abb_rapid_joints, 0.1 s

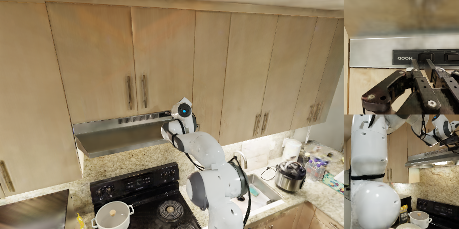R joints -4 -1 4 -96 -9 163 11, 755 7 962, 92 -4 -38, 5 100 0, 18. Camera -406 270 1417, 91 -20 -37, -22 -98 0
MoveAbsJ [-4.2,-0.8,4.5,-96.2,-9.1,163.4,11.4], vmax, fine, tool0;
g_MoveTo 18.0;

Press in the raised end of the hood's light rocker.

MoveAbsJ [-3.9,-7.5,4.0,-102.2,-5.6,161.2,8.1], vmax, fine, tool0;
g_MoveTo 58.2;
